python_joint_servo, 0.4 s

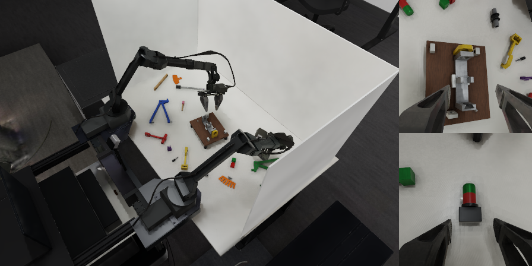R joints -13 54 -23 32 85 -141, 471 -274 38, -26 60 -75, 88 46 7, 50. L joints -23 36 -16 -39 83 84, 387 -8 169, -38 -51 -77, -92 23 31, 54. Camera -222 -696 1231, 36 46 -81, 79 -61 0
right.servo_j([-0.220, 0.943, -0.405, 0.557, 1.482, -2.457])
right.gripper.move(0.050)
left.servo_j([-0.409, 0.622, -0.276, -0.682, 1.448, 1.467])
left.gripper.move(0.054)

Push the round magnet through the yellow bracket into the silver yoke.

right.servo_j([-0.205, 0.954, -0.372, 0.568, 1.445, -2.466])
left.gripper.move(0.055)
